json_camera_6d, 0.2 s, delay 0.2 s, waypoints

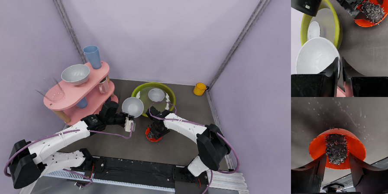R 57 246 786, 3 50 86, 48 75 -45, 51. L -79 130 723, 80 12 59, -16 99 3, 6. Camera 827, 2 -62 -79
{"right": {"position": [0.057, 0.246, 0.786], "rotation": [0.875, -0.431, 0.223, 0.484, 0.749, -0.452], "gripper": 0.051}, "left": {"position": [-0.079, 0.130, 0.723], "rotation": [0.577, 0.119, -0.808, -0.164, 0.986, 0.028], "gripper": 0.006}}

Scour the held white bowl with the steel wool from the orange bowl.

{"right": {"position": [0.053, 0.253, 0.801], "rotation": [0.868, -0.436, 0.238, 0.496, 0.759, -0.422], "gripper": 0.052}, "left": {"position": [-0.079, 0.129, 0.721], "rotation": [0.579, 0.123, -0.806, -0.161, 0.986, 0.035], "gripper": 0.000}}
